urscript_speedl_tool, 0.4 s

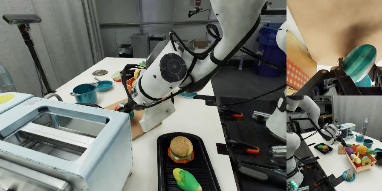R -79 371 537, -42 72 56, -74 8 -67, 42. Camera 431, -2 49 87, 100 4 0

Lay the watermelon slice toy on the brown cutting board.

speedl(in_tool([0.001, -0.001, 0.000, 0.00, 0.00, 0.00]), a=5)
rq_move(246)
